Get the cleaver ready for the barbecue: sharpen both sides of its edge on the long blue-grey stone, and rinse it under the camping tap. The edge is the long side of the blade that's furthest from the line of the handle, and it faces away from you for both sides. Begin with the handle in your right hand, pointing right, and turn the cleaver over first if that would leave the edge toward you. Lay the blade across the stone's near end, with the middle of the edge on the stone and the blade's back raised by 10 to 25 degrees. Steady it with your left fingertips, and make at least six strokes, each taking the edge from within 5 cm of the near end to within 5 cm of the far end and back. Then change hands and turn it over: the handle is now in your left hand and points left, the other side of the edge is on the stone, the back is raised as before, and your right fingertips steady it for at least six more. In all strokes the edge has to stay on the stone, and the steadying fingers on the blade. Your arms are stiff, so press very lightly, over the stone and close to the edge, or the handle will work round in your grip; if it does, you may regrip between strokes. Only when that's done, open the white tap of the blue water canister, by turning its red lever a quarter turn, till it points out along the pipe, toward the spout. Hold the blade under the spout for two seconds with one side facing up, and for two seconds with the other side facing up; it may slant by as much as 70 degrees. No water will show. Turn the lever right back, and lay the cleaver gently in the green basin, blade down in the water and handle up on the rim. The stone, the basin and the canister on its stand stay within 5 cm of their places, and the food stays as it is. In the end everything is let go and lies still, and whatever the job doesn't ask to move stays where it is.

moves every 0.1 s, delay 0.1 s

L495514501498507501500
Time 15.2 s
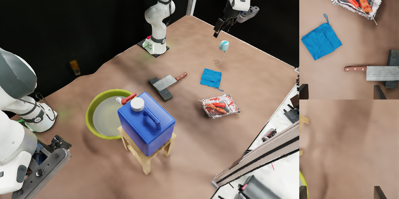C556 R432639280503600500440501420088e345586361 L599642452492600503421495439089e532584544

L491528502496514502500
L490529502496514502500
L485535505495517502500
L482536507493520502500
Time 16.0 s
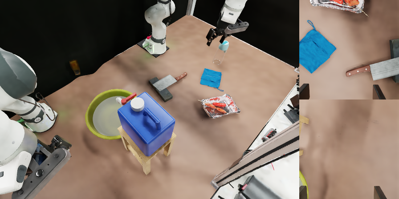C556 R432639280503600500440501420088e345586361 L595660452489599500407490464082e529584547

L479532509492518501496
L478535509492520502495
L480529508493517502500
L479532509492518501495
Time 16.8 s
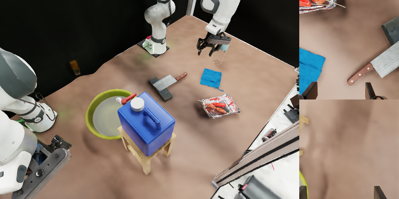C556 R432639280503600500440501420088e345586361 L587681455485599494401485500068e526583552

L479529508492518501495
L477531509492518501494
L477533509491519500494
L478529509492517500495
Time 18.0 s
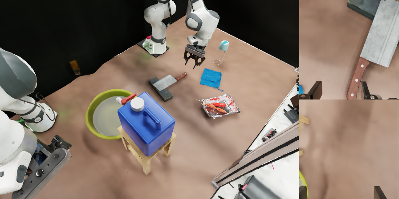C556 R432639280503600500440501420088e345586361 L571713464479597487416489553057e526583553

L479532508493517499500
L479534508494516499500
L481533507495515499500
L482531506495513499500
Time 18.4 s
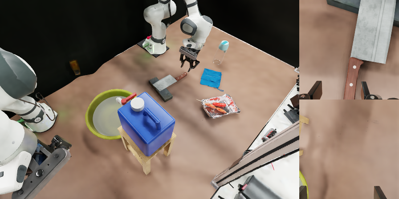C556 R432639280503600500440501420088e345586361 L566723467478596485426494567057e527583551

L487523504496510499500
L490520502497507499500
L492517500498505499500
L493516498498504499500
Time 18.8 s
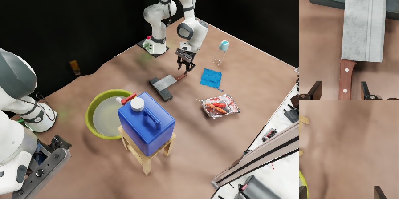C556 R432639280503600500440501420088e345586361 L562730469478596484432496573057e529584547

L493514498498503499500
L494513498498503500500
L494512498499503500500
L495511498
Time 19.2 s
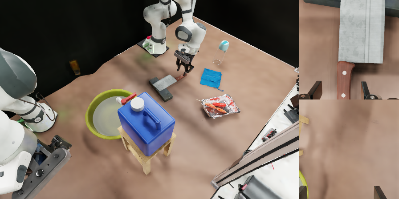C556 R432639280503600500440501420088e345586361 L560734469477596484434497575057e530584543

L495510498
L495509497499502499500
L496506496
L497503496
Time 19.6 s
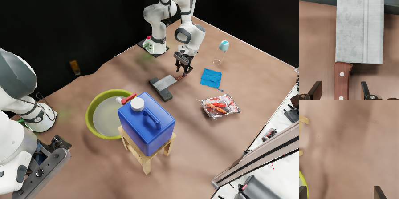C556 R432639280503600500440501420088e345586361 L560737469477596484435497576057e531585541

L497501496
L497500496
L497500496
L497500496
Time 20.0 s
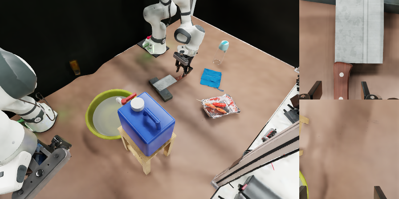C556 R432639280503600500440501420088e345586361 L560738469478596485436497577057e531585540

L498500497
hold
hold
hold
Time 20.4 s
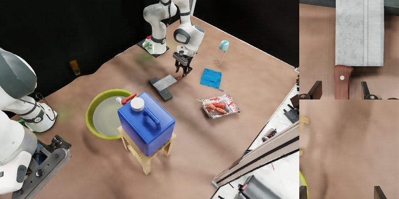C556 R432639280503600500440501420088e345586361 L559738468478596484436498577057e531585540

hold
L499508499
L498515497
L498515497
L497517496
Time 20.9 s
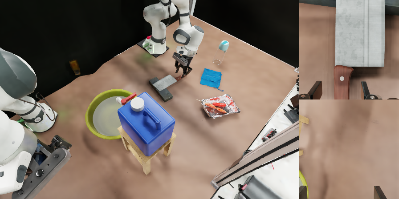C556 R432639280503600500440501420088e345586361 L558739468478596483436499577057e532585538

L497516494
L497513493
L497512493
L497511493
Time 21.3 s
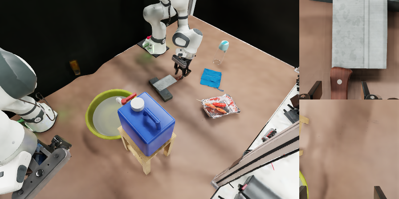C556 R432639280503600500440501420088e345586361 L558744468478596484436498577057e533587533

L497511493
L497508494
L496508493
L495507492
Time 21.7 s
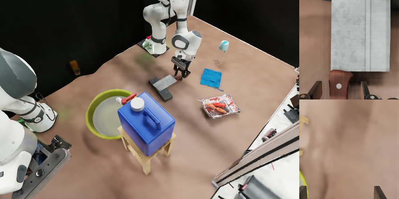C556 R432639280503600500440501420088e345586361 L557747467478596484436498577057e534588530

L495505492
L496504494
L497502495
L498501496
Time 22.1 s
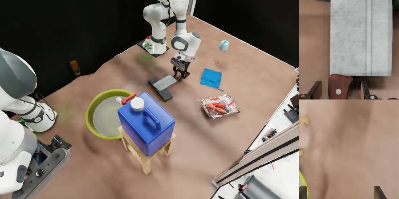C556 R432639280503600500440501420088e345586361 L556748466478596484436498577057e534589528

L499500496
L499499496
L499499496
L500500498
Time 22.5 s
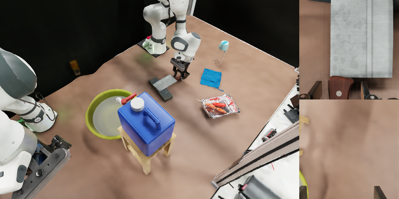C556 R432639280503600500440501420088e345586361 L556748466478596484436498577057e534589527

hold
hold
hold
hold
hold
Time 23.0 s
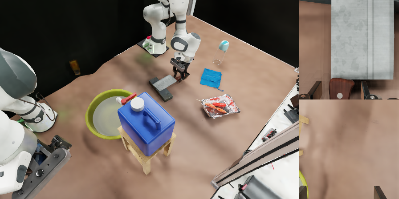C556 R432639280503600500440501420088e345586361 L555748465478596484436498577057e534589527

L500499500500500500460
L500499500500500500460
L499499500500501500460
L500499500500500500460
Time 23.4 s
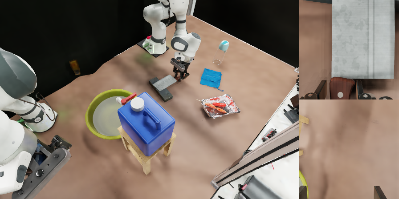C556 R432639280503600500440501420088e345586361 L556748465478596484436498577040e534589527

L500499500500500500466
L500499500500500500466
L500499500500500500466
hold
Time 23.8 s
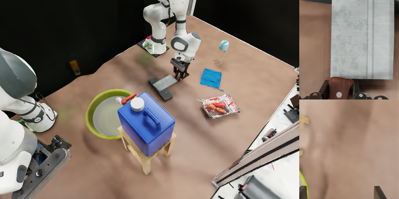C556 R432639280503600500440501420088e345586361 L556748465478596484436498577035e534589527

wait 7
L499484500
L499469499501499500490
L496463497502494500490
L492460497502490501490
L487467498502484501490
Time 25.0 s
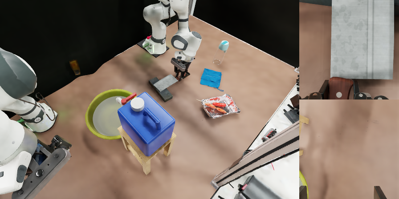C556 R432639280503600500440501420088e345586361 L557744463480597486435498576035e533588531

L484475498503481501490
L480484497505478501490
L478491495505476500490
L477494493505474500490
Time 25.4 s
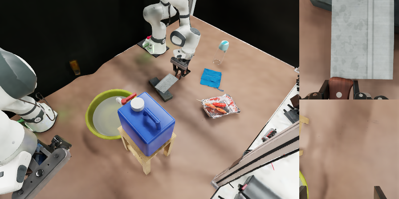C556 R432639280503600500440501420088e345586361 L555738461483597486421495562035e530586537

L479496492505473499490
L480496492504473499490
L482496491503473499490
L482496492503473499490
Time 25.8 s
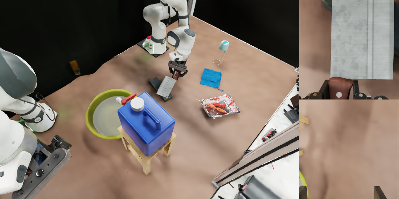C556 R432639280503600500440501420088e345586361 L549738459487598487408493538035e529586536

L482497492502472499490
L481497493502472499490
L480497493502472499490
L479497494502473500490
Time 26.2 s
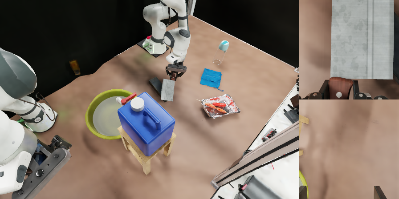C556 R432639280503600500440501420088e345586361 L545737456491599488401492511035e527586536

L479497494501473500490
L479496494501472500490
L478496494501472499490
L477496494501472499490
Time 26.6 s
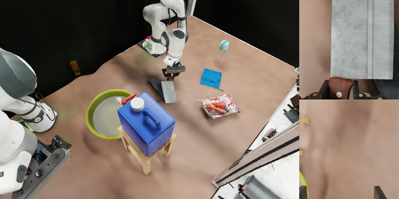C556 R432639280503600500440501420088e345586361 L540737455494599489402492483035e526586536

L476496494500473500490
L476495494500473500490
L476495494500473500490
L475494495500472499490
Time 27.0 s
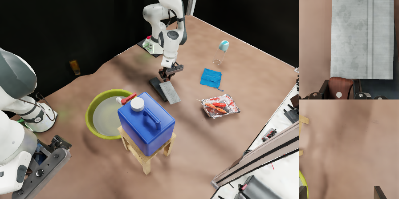C556 R432639280503600500440501420088e345586361 L533737454498600490410494456035e525586536

L474494495500472499490
L472493495500472499490
L472493495501473500490
L472492495501473500490
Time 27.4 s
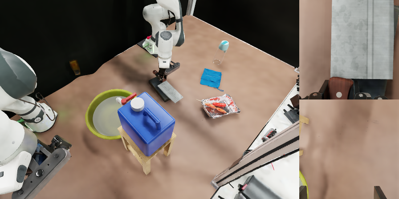C556 R432639280503600500440501420088e345586361 L527737453501600491426495433035e524586536

L472492496502473499490
L472492496502473499490
L471493496502473498490
L471493497502473498490
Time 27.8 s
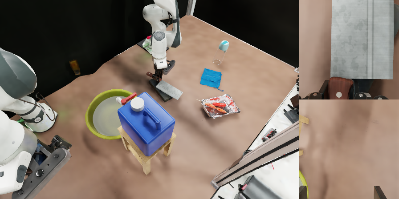C556 R432639280503600500440501420088e345586361 L519736453504600493448496415035e522586536

L471494497502473498490
L470495497502473497490
L470495498502473497490
L470496498502473497490
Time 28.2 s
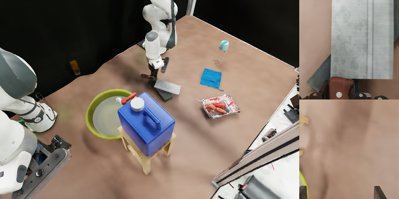C556 R432639280503600500440501420088e345586361 L512735454507600496473498404035e520586536

L471497498502473496490
L472497499502473496490
L472498499502473495490
L479498498501481497490
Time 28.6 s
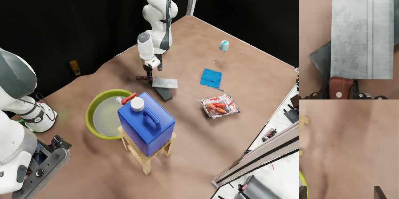C556 R432639280503600500440501420088e345586361 L504734454511599500501500400035e519586534

L481499498501483496490
L483500499501484496490
L484500500502484496490
L485501500502487497490
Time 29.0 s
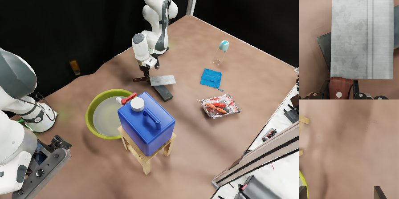C556 R432639280503600500440501420088e345586361 L499735455513599502520500402035e518587532

L487503499501489497490
L489505499501491497490
L489506500501492497490
L490506500502493497490
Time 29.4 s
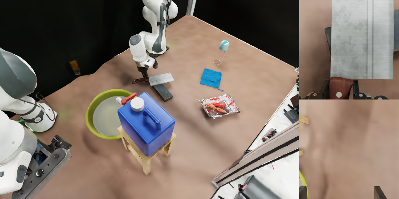C556 R432639280503600500440501420088e345586361 L496736455515599504532499405035e518587530

L492503500502495497490
L494501499502498498490
L496499498
L497498499
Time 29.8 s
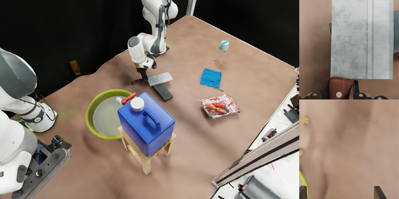C556 R432639280503600500440501420088e345586361 L495738455515599506536500407035e518588528

L497498499
L497498499
L497498499
L498499499
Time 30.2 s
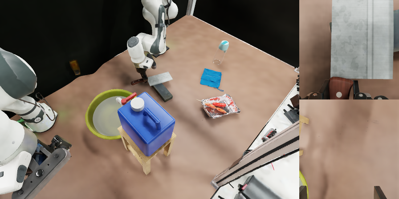C556 R432639280503600500440501420088e345586361 L494737455516599506536500407035e517588527

hold
hold
hold
hold
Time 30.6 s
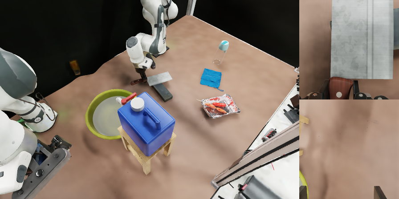C556 R432639280503600500440501420088e345586361 L494737455517598507536500407035e517589527

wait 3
L500505501
L500510501500500499490
L500511501
L500513501
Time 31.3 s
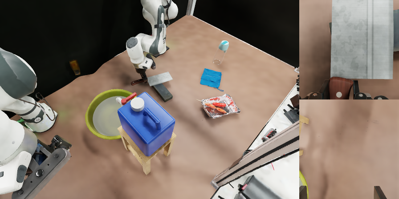C556 R432639280503600500440501420088e345586361 L495738455518598507536500407035e517589526

L499513499
L498513498500499500490
L498510497
L497510497
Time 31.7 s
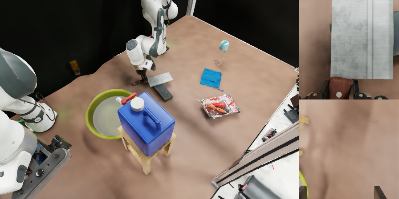C556 R432639280503600500440501420088e345586361 L495741456519598508536501407035e517590523

L497510497
L497510498
L497510498
L496507498
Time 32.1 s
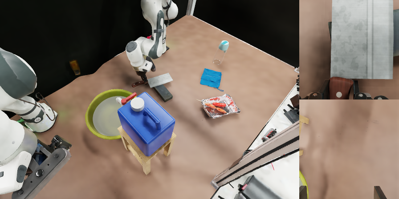C556 R432639280503600500440501420088e345586361 L495743456520598509537501407035e517591521

L496505498
L496503498
L497502498
L497502498
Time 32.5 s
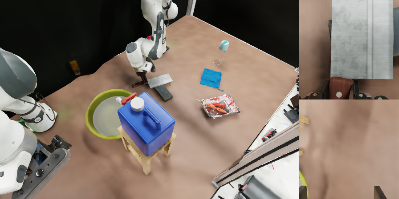C556 R432639280503600500440501420088e345586361 L495745456520598509537501407035e517592520

L498501499
hold
hold
hold
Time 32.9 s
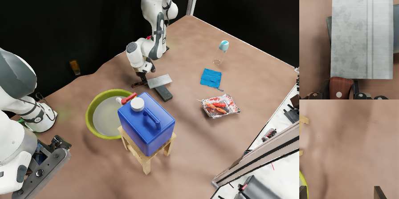C556 R432639280503600500440501420088e345586361 L494745455519598508537501407035e517592519

hold
L500501501500500500518
L500501501500500500519
L500501502500500500518
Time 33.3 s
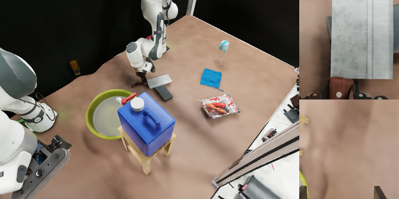C556 R432639280503600500440501420088e345586361 L494745455519598508537500407039e517592519

L500501502500500500511
L501501502
L501501502
hold
